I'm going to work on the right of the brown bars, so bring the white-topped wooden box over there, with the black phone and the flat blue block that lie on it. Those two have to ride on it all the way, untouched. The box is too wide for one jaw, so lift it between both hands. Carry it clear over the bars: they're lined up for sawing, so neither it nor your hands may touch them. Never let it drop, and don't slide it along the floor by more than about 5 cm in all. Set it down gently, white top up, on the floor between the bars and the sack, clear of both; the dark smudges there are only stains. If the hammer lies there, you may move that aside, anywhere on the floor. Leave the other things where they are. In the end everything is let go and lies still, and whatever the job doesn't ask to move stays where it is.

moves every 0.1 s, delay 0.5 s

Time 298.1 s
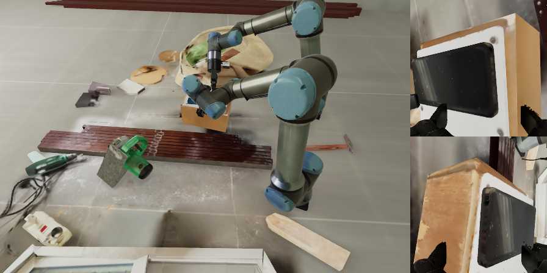C546 R513700526498564423498423436088 L505698500521579558474562426088

R500505506 L501503512
R500505506 L501503512
R500505506 L501503512
R501505506 L501503512
R501506505 L501504512
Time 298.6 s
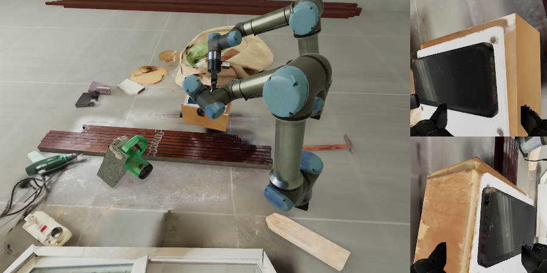C546 R513703531498564424498423436088 L506701504521579558474562425088

R501506505 L501504512
R500507505 L500504511
R500506505 L500504511
R500506505 L500504511
R501506505 L501504511
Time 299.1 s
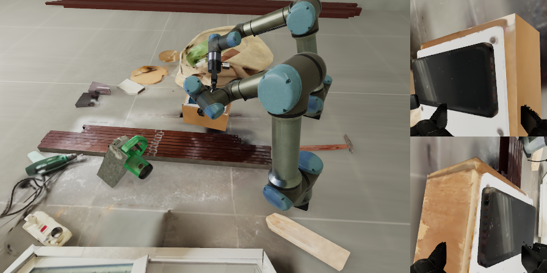C546 R514706534498564424498424436088 L506704508521579558474562425088

R500506504 L501503510
R500505503 L501502509
R500504500 L500502507
R500503499 L500501506
R500503498 L500501504
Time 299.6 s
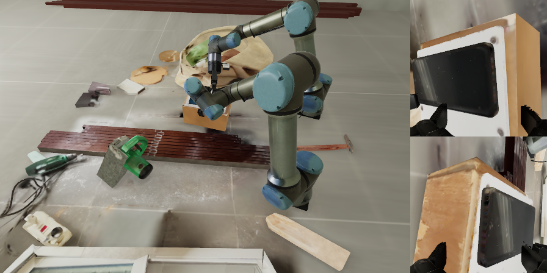C546 R514709538498564423498423436088 L506708511521579558474562426088

R500503498 L501500504
R500502497 L501500503
R500501497 L501500503
R499501498 L501500503
R499501498 L501500503
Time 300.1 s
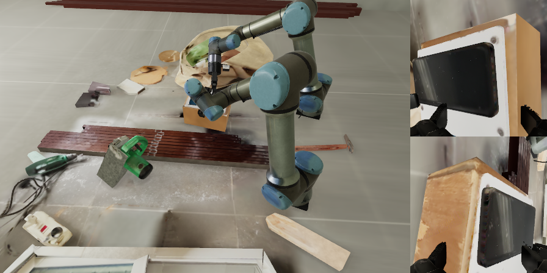C546 R514712539498564424498424436088 L506709512521579558474562426088

R499501498 L501500503
R500500498 L500499503
R500500498 L500499503
R500500498 L500500503
R500500498 L500500502
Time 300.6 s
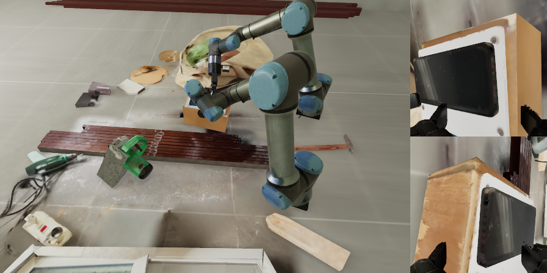C546 R514713539498564423498423436088 L506711512521579558474562426088

R500501498 L501501502
R500500500 L500500500
L500500500
R500496497 L500499499
R499496497 L500496502
R499496497 L499496502
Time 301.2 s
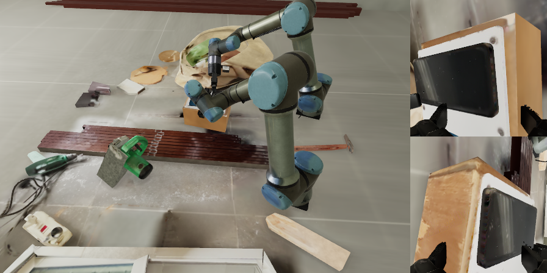C546 R514713539498564423498423436088 L506711512521579558474562426088

R500496502 L499495499
R501496505 L498495496
R502495508 L497494493
R502494509 L496496491
R502489508 L497492493
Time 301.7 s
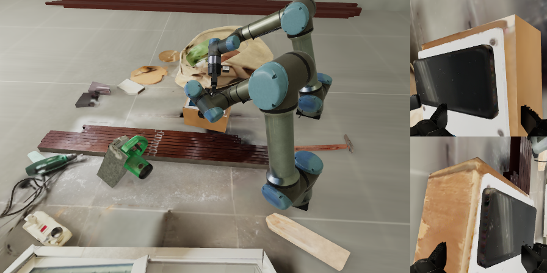C546 R514713539498564423498423436088 L506711512521579558474562426088

R501485506 L498487494
R501482505 L498484496
R501482505 L497483496
R501482504 L498483497
R501482503 L498483498
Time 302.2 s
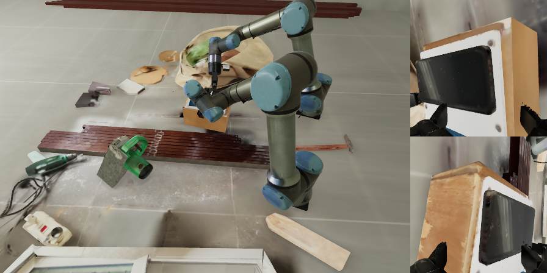C546 R515711541498564423498423436088 L506708509521578559474562426088

R501482502 L498483499
R500482502 L498483499
R500482502 L498482498
R500482502 L499482498
R501482502 L498484498
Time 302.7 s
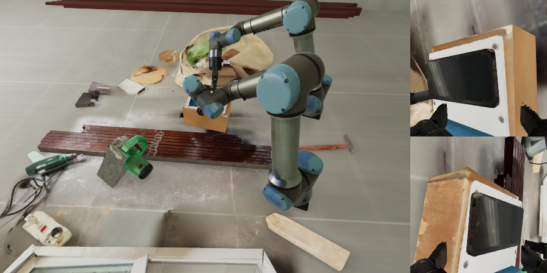C546 R515703543498564423498423436088 L505700508521578558474562426088

R500488502 L499490499
R500494501 L498495500
hold
hold
hold
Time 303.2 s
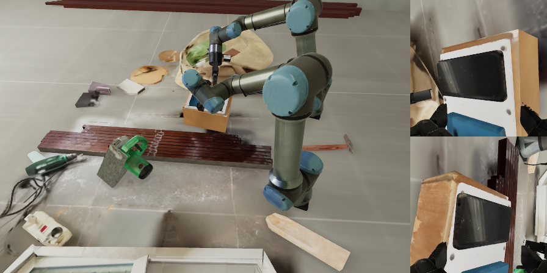C546 R515697543498564423498423436088 L505694507521578558474562426088

hold
hold
hold
hold
hold
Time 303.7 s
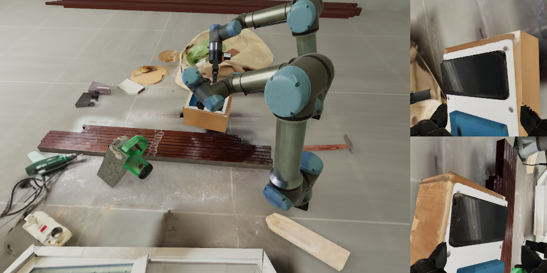C546 R515695543498564423498423436088 L505693507521578559474562426088

hold
hold
hold
hold
hold
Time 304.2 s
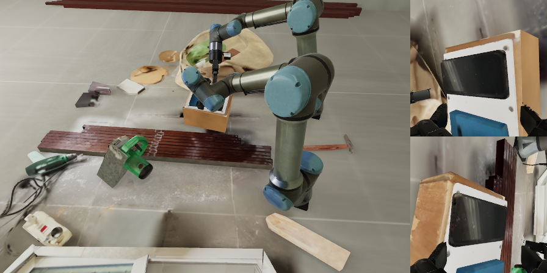C546 R515695543498564423498423436088 L505693507521578559474562426088

hold
hold
hold
hold
hold
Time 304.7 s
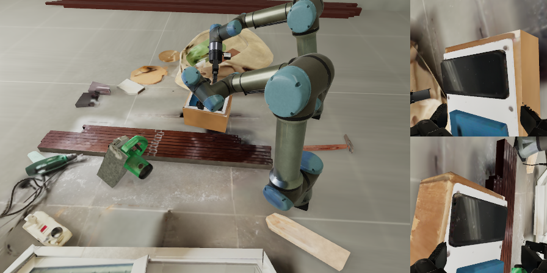C546 R515695543498564423498423436088 L505693507521578559474562426088

done
